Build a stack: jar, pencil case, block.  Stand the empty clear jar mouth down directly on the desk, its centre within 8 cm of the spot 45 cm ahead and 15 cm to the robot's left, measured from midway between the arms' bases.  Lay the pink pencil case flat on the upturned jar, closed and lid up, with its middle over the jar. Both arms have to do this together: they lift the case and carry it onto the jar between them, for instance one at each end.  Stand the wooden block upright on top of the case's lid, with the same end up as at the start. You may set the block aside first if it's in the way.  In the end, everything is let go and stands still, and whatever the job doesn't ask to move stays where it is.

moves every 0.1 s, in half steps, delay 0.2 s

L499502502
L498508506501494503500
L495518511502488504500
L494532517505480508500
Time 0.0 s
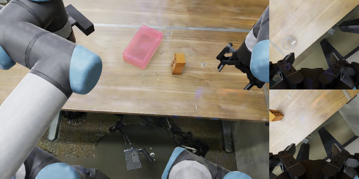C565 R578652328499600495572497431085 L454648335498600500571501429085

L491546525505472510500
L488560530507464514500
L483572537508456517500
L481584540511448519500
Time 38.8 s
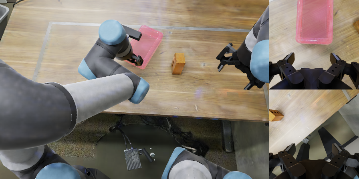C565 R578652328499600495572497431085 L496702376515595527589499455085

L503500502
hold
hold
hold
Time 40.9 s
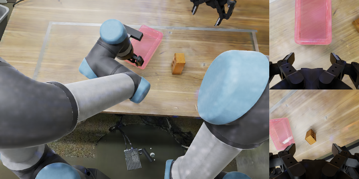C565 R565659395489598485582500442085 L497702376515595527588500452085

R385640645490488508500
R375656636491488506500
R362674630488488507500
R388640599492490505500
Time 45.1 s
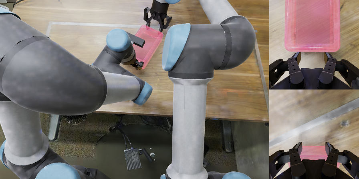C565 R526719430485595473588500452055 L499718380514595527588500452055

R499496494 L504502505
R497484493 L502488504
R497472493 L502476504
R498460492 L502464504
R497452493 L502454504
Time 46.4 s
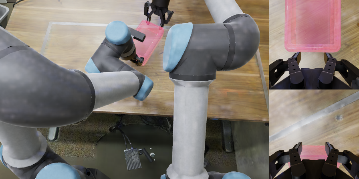C565 R526710430486595473588500452055 L499710380514596526588500452055

R498490496 L503490507
R498490496 L503492507
R498490496 L503492507
R498490496 L503492507
R498492496 L503492507
R498492496 L503492507
R497492498 L503492507
R497492498 L503492507
R498492496 L505492508
R498492496 L503492507
R498492496 L503494507
R498492496 L503494507
R494482494 L501482503
R492470490 L498470499
R490460486 L495460497
R486452484 L494454494
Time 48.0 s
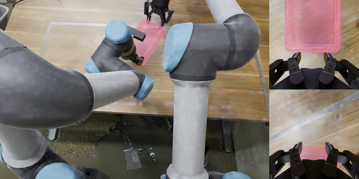C565 R526708430486595473588500452055 L499709380514596526588500452055

R485448483 L491450492
R486454484 L493456493
R482458479 L489460488
R478460474 L485462483
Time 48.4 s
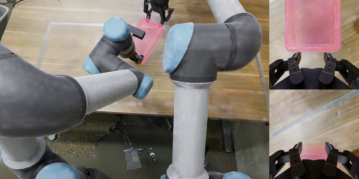C565 R525704429486595473588500452055 L498704379514596526588500452055

R475462469 L481464481
R474462467 L479466477
R470468462 L475472472
R468474461 L475476469
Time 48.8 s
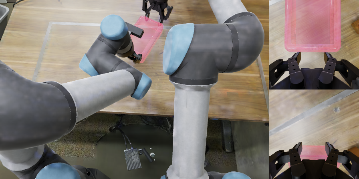C565 R524700427486595473588500452055 L497700377514596526588500452055

R466480457 L471482467
R464484456 L469486466
R464486456 L469488466
R464486456 L471488464
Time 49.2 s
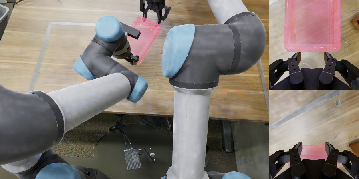C565 R520697423486595473588500452055 L494697373514596526588500452055

R472488463 L477490473
R472492463 L477492473
R470494462 L475494472
R469496459 L475496469
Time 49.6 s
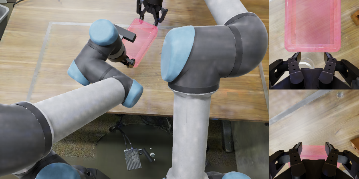C565 R517696419486595473588500452055 L490696369514596526588500452055

R466496457 L471498467
R464496456 L471498464
R465496454 L471498464
R464496456 L471498464
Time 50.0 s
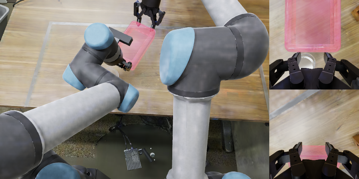C565 R514696415486595473588500452055 L487696365514596526588500452055

R465496454 L471498464
R465496454 L471498464
R465496454 L471498464
R465496454 L471498464
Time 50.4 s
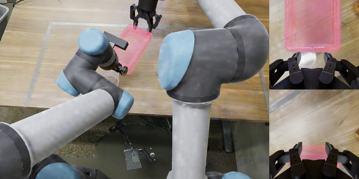C565 R510696410486595473588500452055 L483696360514596526588500452055

R465498454 L471498464
R465498454 L471498464
R465498454 L471498464
R472498463 L477498473
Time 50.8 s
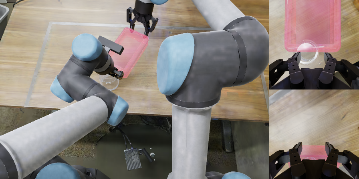C565 R506696405486595473588500452055 L479696356514596526588500452055

R472496463 L477498473
R470496462 L475498472
R469496459 L473498468
R466498457 L471498467
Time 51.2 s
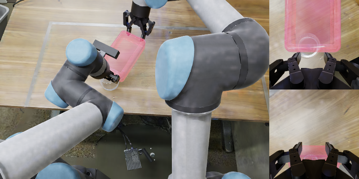C565 R503696401486595473588500452055 L476696352514596526588500452055

R465498454 L471498464
R465498454 L471498464
R467498455 L472498466
R472498463 L477498473
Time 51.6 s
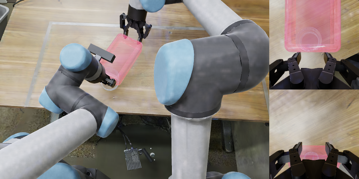C565 R500696397486595473588500452055 L473696348514596526588500452055

R473498464 L478498474
R476496468 L479498477
R476496468 L481498478
R477496469 L482498479
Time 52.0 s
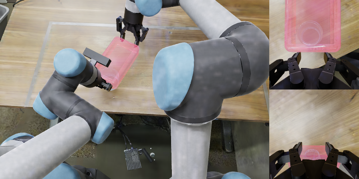C565 R496696393486595473588500452055 L470696344514596526588500452055

R479498470 L484498480
R481498471 L486498481
R481498474 L486498484
R483498475 L488498485
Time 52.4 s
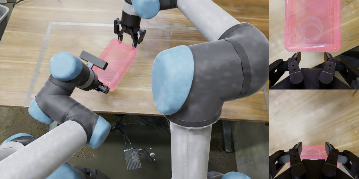C565 R494696391486595473588500452055 L467696341514595526588500452055

R485496476 L489498488
R485496479 L490498489
R487496480 L492498490
R489496481 L492498490
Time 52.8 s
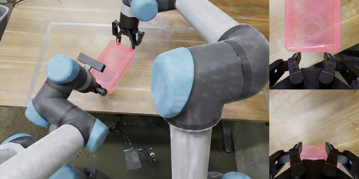C565 R492696389486595473588500452055 L466696339514595526588500452055

R489498481 L494498491
R489498484 L494498494
R491498485 L494498494
R491498485 L494498494
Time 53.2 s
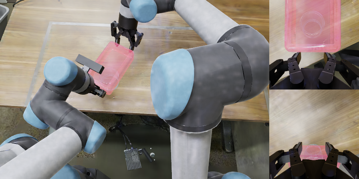C565 R491696387486595473588500452055 L465696338514595526588500452055

R491496485 L496498495
R491496485 L496498495
R491496485 L496498495
R491496485 L496498495
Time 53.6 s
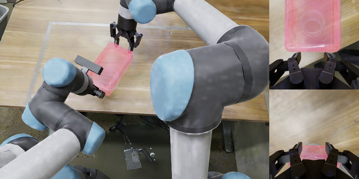C565 R491696386486595473588500452055 L464696337514595526588500452055

R491498485 L496498495
R491498485 L496498495
R491498485 L496498495
R493498486 L496498495
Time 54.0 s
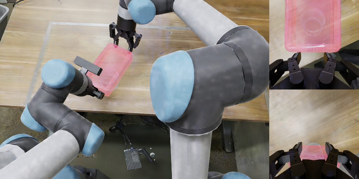C565 R490696386486595473588500452055 L463696336514595526588500452055

R493496486 L497498498
R493496488
R495496490
R497496491
